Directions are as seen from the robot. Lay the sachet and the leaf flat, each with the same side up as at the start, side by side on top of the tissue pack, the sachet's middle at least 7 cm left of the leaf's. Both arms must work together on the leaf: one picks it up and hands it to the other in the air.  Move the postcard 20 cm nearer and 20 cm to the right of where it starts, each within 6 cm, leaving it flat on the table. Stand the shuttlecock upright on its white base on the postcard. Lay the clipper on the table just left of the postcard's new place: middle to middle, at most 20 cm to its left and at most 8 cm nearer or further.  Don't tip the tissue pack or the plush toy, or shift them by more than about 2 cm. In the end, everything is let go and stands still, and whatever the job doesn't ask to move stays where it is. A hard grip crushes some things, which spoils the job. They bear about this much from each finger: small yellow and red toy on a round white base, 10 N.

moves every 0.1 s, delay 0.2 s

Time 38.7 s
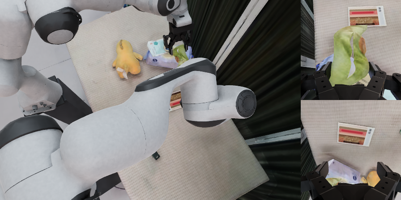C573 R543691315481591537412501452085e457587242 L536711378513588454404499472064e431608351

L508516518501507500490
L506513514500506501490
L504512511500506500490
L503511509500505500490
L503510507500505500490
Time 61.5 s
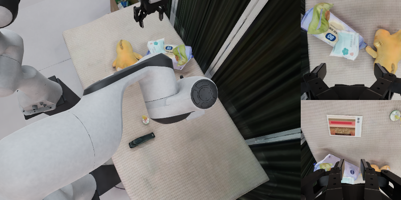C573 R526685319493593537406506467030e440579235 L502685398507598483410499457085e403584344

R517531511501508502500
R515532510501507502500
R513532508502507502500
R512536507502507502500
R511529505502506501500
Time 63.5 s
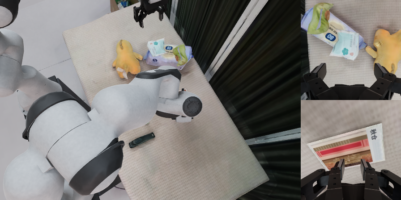C573 R533734327497592539400499495030e463598259 L502685398507598483410499457085e403584344

R507503502503499499500
R507503502503499499500
R508500502503499499500
R508496502503498499500
R508494503503498498500
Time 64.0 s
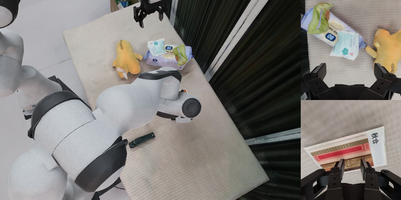C573 R533737327497592540400499495030e465600260 L502685398507598483410499457085e403584344

R508492503503499498500
R507492502503499499500
R506492502503499499500
R506493501
R504494500
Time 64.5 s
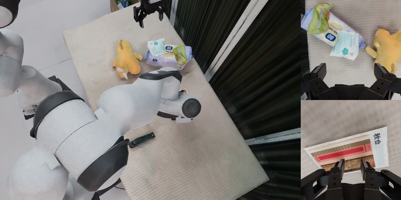C573 R534737327498592540400500495030e466600260 L502685398507598483410499457085e403584344

R501496500
R498497500
R496498501
R496498501
R497498500
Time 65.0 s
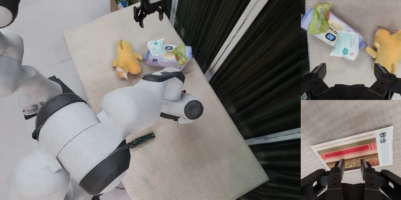C573 R536736327498591542400501494030e467600259 L502685398507598483410499457085e403584344

R498498499
R498498498
R498499498
R498499498
R498500498
R498500497
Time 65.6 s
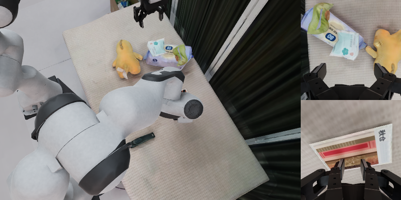C573 R535736328498591542400500494030e466600259 L502685398507598483410499457085e403584344

R499500497
R499500498
hold
hold
hold
hold
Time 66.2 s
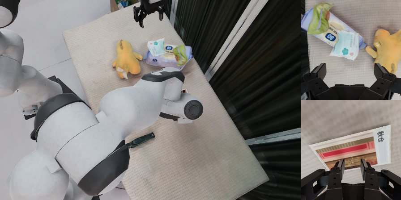C573 R535736327498591542400500494030e466600259 L502685398507598483410499457085e403584344

R500501500
R500503500
R500504500
R500505500
R501506501
R501506501
R501506501
R502507502
R505508491
R508509481
R511509468
R514509458500499499500
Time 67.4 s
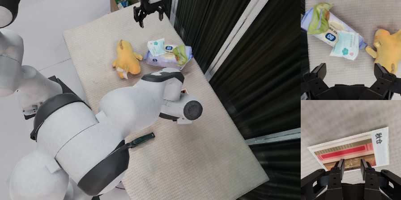C573 R534736326497591542400500494030e466600258 L502685398507598483410499457085e403584344

R514506451
R512505448
R509505451
R506505451500498501500
R504506450
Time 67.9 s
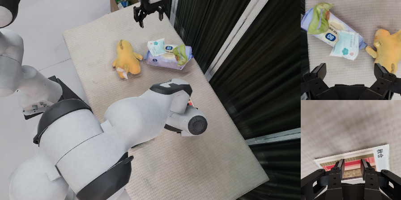C573 R539738312498591542400501494030e468599254 L502685398507598483410499457085e403584344

R503506454
R501507452
R499507450
R497508453500498500500
R494509451
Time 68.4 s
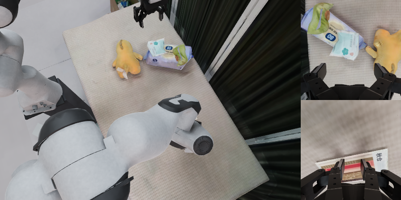C573 R541738296497591542400500493030e469596247 L502685398507598483410499457085e403584344

R491509449
R490508452
R485507450499498500500
R481507450
R479507454499497500500
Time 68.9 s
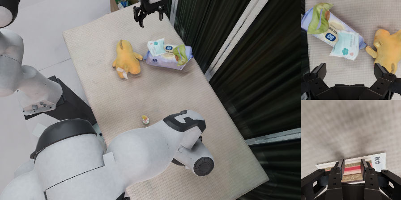C573 R540738281497590542400501492030e469593241 L502685398507598483410499457085e403584344

R472507457499497501500
R467507459499497501500
R466507464
R460506468
R456507472499497500500
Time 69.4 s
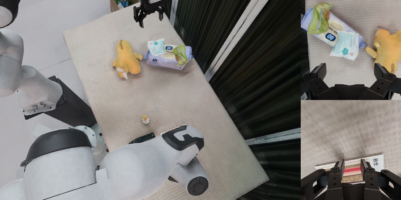C573 R533738266496591542401501490030e466590236 L502685398507598483410499457085e403584344

R456508476
R460507479
R465507482
R471508485
R480508489
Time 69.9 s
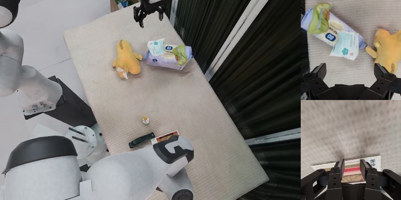C573 R520738259495590543401500488030e460586233 L502685398507598483410499457085e403584344

R484509490
R486509491
R486509491
R485509491
R484509491
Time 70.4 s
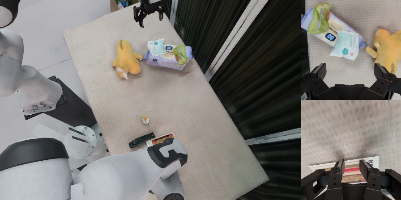C573 R514739257495590543401501488030e457584232 L502685398507598483410499457085e403584344

R483509490
R484509490
R486509491
R489509492
R491509492
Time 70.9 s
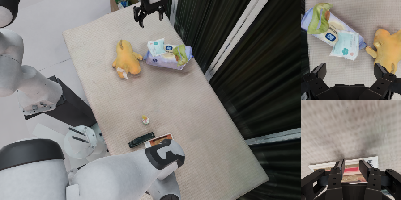C573 R511739256496590543401501488030e456584231 L502685398507598483410499457085e403584344

R493510493
R500500500500500500500
hold
hold
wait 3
R499502500
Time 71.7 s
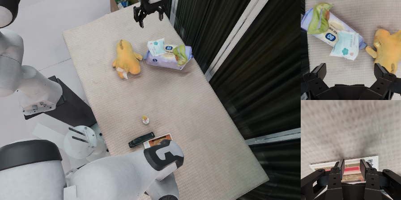C573 R511738256496590543401501488030e455583231 L502685398507598483410499457085e403584344

R499502499
R499502499
R499502499
R499502499
R499502499
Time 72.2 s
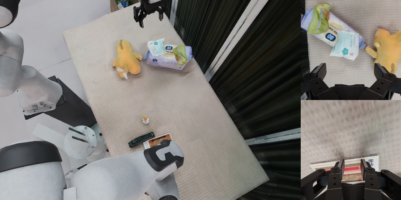C573 R511738256496590544401501488030e455583230 L502685398507598483410499457085e403584344

R500497504
R500491509499501500500
R500491520498502501500
R501492528498502500500
R502492527
R505493526498502499500
R508493522499503499500
R510493520500504498500
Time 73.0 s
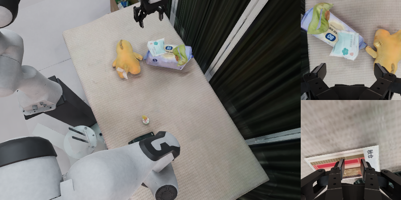C573 R509738262495591542401499490030e454583232 L502685398507598483410499457085e403584344

R511493518500503498500
R512494517501504498500
R512494516501503498500
R512498514501503498500
R512501512501503498500
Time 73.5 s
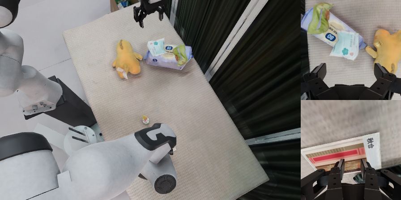C573 R508737267495591540400498491030e453583234 L502685398507598483410499457085e403584344

R512504511501503498500
R512504509501503498500
R512504508
R512503507
R513503506
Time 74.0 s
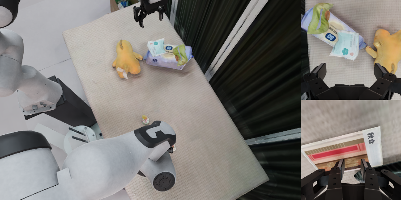C573 R508737269496591541400498493030e453583235 L502685398507598483410499457085e403584344

R513502506
R513502506
R511502506
R507502503
R504502500
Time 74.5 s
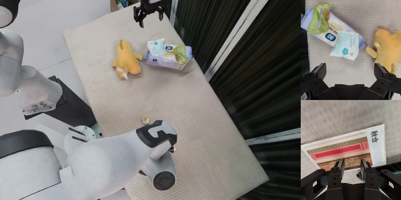C573 R510738270497591541400500494030e454584235 L502685398507598483410499457085e403584344

R502501498
R501500498
hold
hold
hold
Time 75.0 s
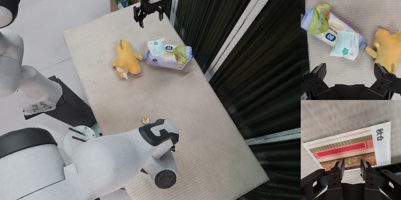C573 R511738271498591541400500494030e455584236 L502685398507598483410499457085e403584344

hold
hold
R498501500
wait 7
R498505500
R498505500
R498505500
R498504500
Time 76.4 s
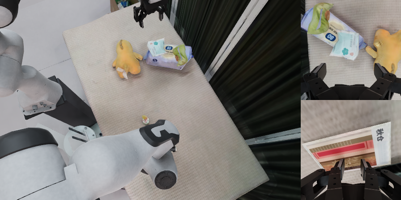C573 R511738271498591541400501494030e456584236 L502685398507598483410499457085e403584344

R498502490
R498500480499499501500
R497499472
R496498466
R494497463
R493496467498498501500
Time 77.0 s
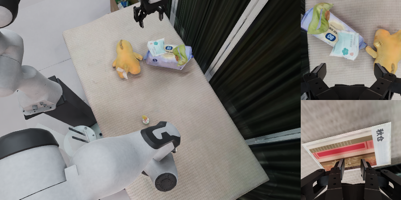C573 R512738270498590543400501495030e456584236 L502685398507598483410499457085e403584344

R491497470498498501500
R490497474498498501500
R489497476498498501500
R489497477498498501500
R489496476498497501500
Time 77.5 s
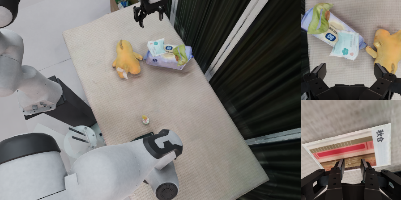C573 R512738263498591542400501495030e456584233 L502685398507598483410499457085e403584344

R489496476498497501500
R489495478
R490495481
R490496485
R491496487
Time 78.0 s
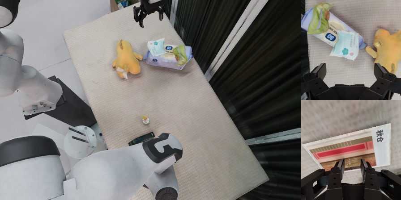C573 R512738260498591542400500494030e455583232 L502685398507598483410499457085e403584344

R491496488
R500500500500500500500
hold
hold
hold
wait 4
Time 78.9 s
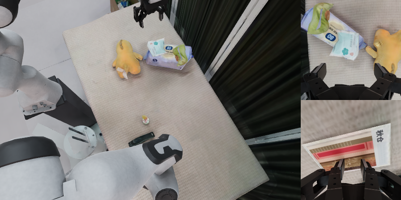C573 R511738259498591542400500494030e455583232 L502685398507598483410499457085e403584344

hold
hold
R500487497
R500474495
R499466499503496501500
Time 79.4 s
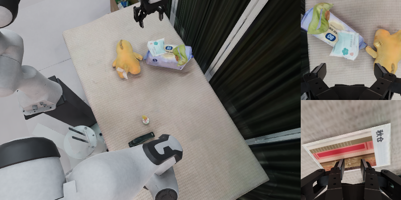C573 R512738259498591542400500494030e455583231 L502685398507598483410499457085e403584344

R497458505507493503500
R493457514512489505500
R491460520515486506500
R491466525516484507500
R492471528516481507500
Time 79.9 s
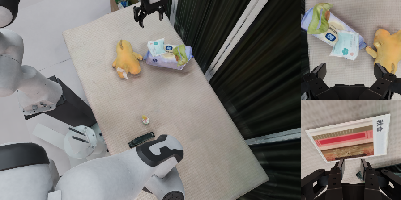C573 R511731262491588547401498485030e451581229 L502685398507598483410499457085e403584344

R493474528516480507500
R494477528515480507500
R495481527515479507500
R495483526515479508500
R496485524514480508500
